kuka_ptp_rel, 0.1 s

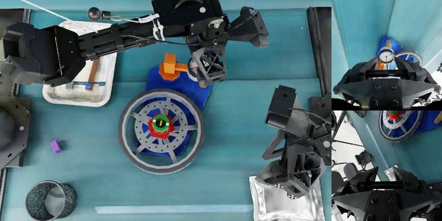R joints 21 -29 43 1 46 52, -109 -185 192, -17 47 -87, 81 -43 -40, 51. L joints 14 47 -52 0 95 -3, 140 -73 132, -1 0 -100, -96 -27 1, 56. Camera -163 5 775, 28 1 -96, 0 -100 -1

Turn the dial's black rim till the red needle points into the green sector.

R: GRIP(51.5)
L: PTP_REL {A1 -0.05, A2 -0.05, A3 0.00, A4 0.11, A5 0.12, A6 10.97}
L: GRIP(45.5)
